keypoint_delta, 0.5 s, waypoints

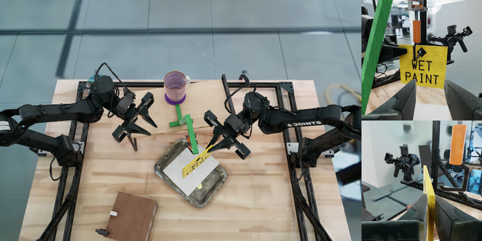R 80 787 272, -77 -1 -64, -64 0 77, 5. L -103 778 336, 83 0 -56, -56 -1 -83, 27. Camera 1072, -1 91 43, 100 1 0

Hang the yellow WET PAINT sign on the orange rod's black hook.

R494501508494496505501496498 L500500500497501496502501504
